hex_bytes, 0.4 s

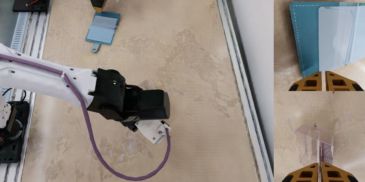R 28 638 253, 33 89 32, -65 46 -61, 0. L -146 714 719, -9 91 -41, -20 -42 -89, 0. Camera 753, 1 90 44, 100 -1 0

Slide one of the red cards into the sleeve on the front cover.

80C8158AE7E0811806FFF800800800800800800FFF
